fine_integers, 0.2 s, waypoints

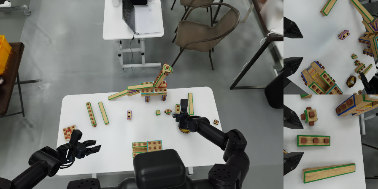R 521 -247 74, 49 -6 -87, -14 -99 -1, 51. L 307 301 234, 33 -57 -75, -64 -72 26, 41. Camera 7 38 1464, 45 -2 -89, -7 -100 -1
52092,-24668,7439,30028,-2130,7886,5083,30661,30070,23360,24467,-8017,7240,4150

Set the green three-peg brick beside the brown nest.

53150,-24650,5614,29921,-2107,8009,5183,30654,30078,23345,24449,-8027,7250,4240
